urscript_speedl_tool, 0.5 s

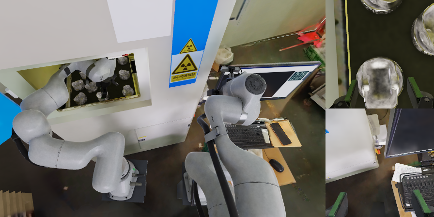R 309 739 489, 1 89 46, 100 0 -2, 86. L -392 997 658, -35 93 -11, -24 3 97, 69. Camera 1365, 2 88 48, 100 -2 0

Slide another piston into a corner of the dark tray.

speedl(in_tool([0.000, 0.000, 0.000, 0.00, 0.00, 0.00]), a=5) # right
rq_move(0) # right
speedl(in_tool([0.119, 0.028, 0.008, -0.35, 0.29, 0.58]), a=5) # left
rq_move(176) # left
